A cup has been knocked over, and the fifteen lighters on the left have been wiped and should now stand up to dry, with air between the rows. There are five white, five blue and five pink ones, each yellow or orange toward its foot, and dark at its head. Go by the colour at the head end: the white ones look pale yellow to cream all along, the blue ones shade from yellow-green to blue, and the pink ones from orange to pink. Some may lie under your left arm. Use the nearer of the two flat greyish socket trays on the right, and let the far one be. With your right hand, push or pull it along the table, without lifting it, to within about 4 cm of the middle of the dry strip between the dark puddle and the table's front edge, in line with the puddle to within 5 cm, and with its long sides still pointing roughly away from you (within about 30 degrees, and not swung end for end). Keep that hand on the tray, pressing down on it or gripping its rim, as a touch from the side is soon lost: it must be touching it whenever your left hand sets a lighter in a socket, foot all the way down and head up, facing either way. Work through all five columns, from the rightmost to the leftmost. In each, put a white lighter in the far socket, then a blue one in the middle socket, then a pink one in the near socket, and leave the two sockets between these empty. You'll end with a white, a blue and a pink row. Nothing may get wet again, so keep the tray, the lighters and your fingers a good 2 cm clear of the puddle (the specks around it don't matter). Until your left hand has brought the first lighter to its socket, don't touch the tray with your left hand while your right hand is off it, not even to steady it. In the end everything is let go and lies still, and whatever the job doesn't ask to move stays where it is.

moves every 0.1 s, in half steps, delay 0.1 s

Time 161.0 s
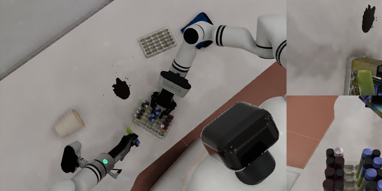C575 R508799308467576445414500551026e578711339 L489779284548569554523430568022e448682203

L519498512474442451490
L522498514476442449490
L521500516477444448490
L520502513476444445490
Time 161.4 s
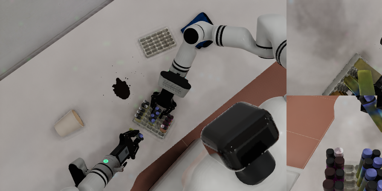C575 R508799308467576445414500551026e578711339 L491778287546563562473443578022e450685200

L519506514476446445490
L521508516478450446490
L521512518483458452490
L520514520486466459490
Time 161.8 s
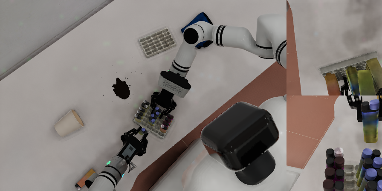C575 R508799308467576445414500551026e578711339 L496780291544555571424481562022e454692198

L522520521490478473490
L522524524496488485490
L514516515499494492490
L508502506
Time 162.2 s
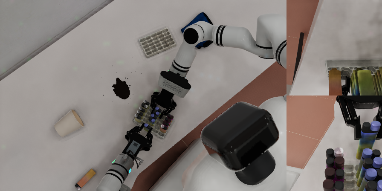C575 R508799308467576445414500551026e578711339 L499784295543552574414499551022e458698200

hold
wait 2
R500502500 L500502503500502500490
R499504502 L502504507499504502490
R499504502 L503506510
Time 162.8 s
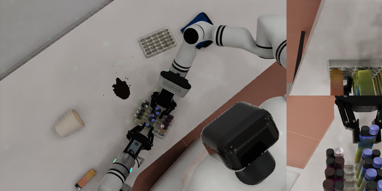C575 R508799308467576444414500551026e578711339 L500785295544552573414500551022e458699201

L502506507
L503508502
L503506502
L502506501
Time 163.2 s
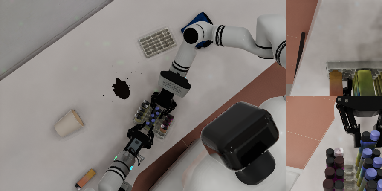C575 R508799308467576444414500551026e578711339 L500786296544553573414500552022e458700203

L502506501
L502506501
L502506501e511510496
L499510502e512512494
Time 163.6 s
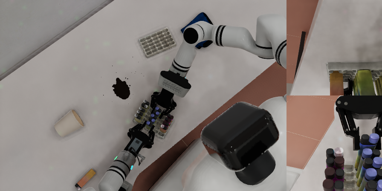C575 R508799308467576444414500551026e578711339 L501787297544552573414500552022e459701203

L500512500
L498512499
L497510500
R500502500 L499506502
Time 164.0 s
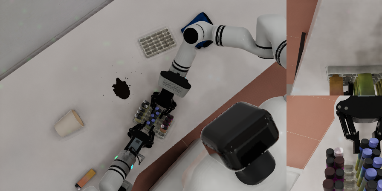C575 R508799307467576444414500551026e578711339 L501788297544552573415500552022e460703203

L500500500
hold
hold
hold
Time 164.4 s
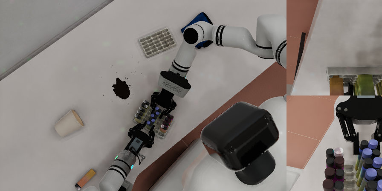C575 R508799307467576444414500551026e578711339 L501789297544552573415500552022e461703203

hold
L497498500500500500514
R500504503 L497498500500500500510
R500504503 L500500500500500500507
L500498500
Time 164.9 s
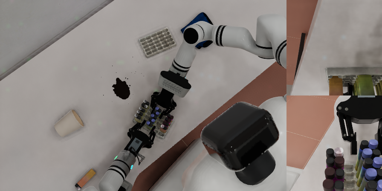C575 R508799307467576444414500551026e578711339 L501789297544553573415499552031e460702203

L486484482
L469472464
L442474444502510517500
L426474432507520530500
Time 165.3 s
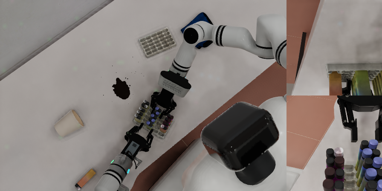C575 R508799307467576444414500551026e578711339 L499785294545552573415500552031e459700200

L423482432512532547500
L430492437516542559500
R500502500 L440494447514546561500
L444498451514548561500
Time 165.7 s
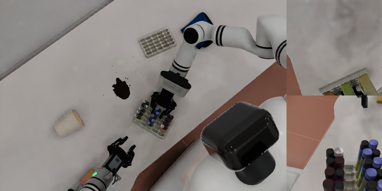C575 R508799307467576444414500551026e578711339 L483781280542561567440464571031e453687193

L444498458516550559500
L445500456514552555500
L446500455512556554500
L442502457512556554500
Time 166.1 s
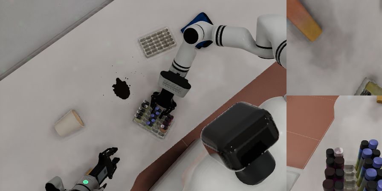C575 R508799307467576444414500551026e578711339 L472781271539571559492439579031e451680190

L442504457512558551506
L445504456510558547506
L446504459510560547500
L447506460508562546500
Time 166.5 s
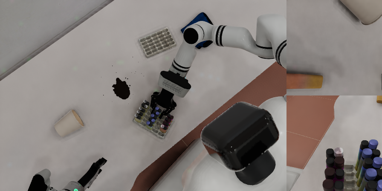C575 R508799307467576444414500551026e578711339 L461781262534580550549440563036e450675190

L449508462508564543500
L449506464507566540500
L454508465506566539500e490484517
L455508466505566536500e490484517
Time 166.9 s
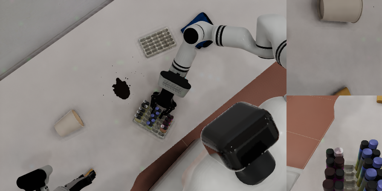C575 R508799307467576444414500551026e578711339 L451783254529587539588460523036e449673191

L454508471504568535500
L456508472504568535500
L464510475503568530500
L463512472500568527500
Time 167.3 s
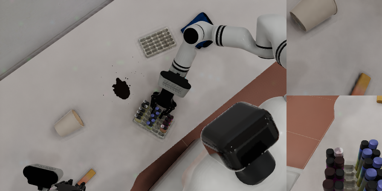C575 R508799307467576444414500551026e578711339 L442785248523593529595485473036e447671195

L470512483502558521500
L476514485501548516500
L482518487499534512500
L489520492498526509500
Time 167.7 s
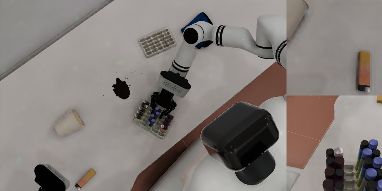C575 R508799307467576444414500551026e578711339 L436787244519596521577498437036e446672197

L495512496499514504500
L500504500
hold
hold
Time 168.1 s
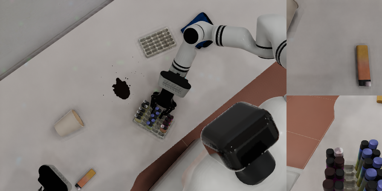C575 R508799307467576444414500551026e578711339 L435789243518597518572500430036e446674198

L516508512506500495500
L530514523511500488500
L537520520516498482500
L534522518518498479500
L532522511516498479500
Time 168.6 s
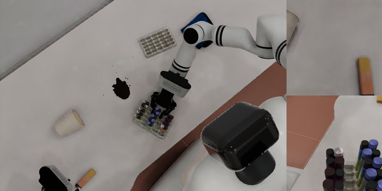C575 R508799307467576444414500551026e578711339 L439792247526593528571502429036e448680199

L529518514514498481500
L525520516510498487500
L524522518507498490500
L520524517505500494500
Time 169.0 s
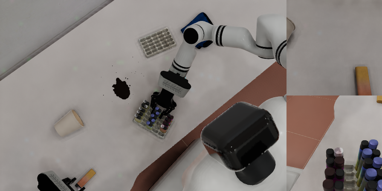C575 R508799307467576444414500551026e578711339 L443796249534587536572500430036e451689203

L518528513
L515522514
L510516507
L506508505500500500464
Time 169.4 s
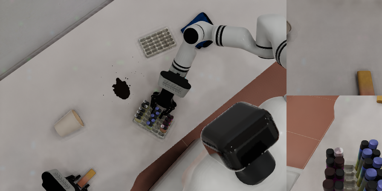C575 R508799307467576444414500551026e578711339 L445800251536586537572500430036e453694208

L505504504500500500464
L501502498500500500478
L498502496500500500480
L501502498500500500480
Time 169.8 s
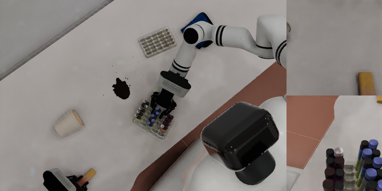C575 R508799307467576444414500551026e578711339 L446801251536586537572500430022e453694208

L503502500500500500480
hold
L498502496
L498502496
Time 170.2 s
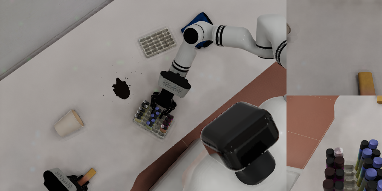C575 R508799307467576444414500551026e578711339 L446801252536585537572500430022e453694208

hold
hold
L500492500
L503482500
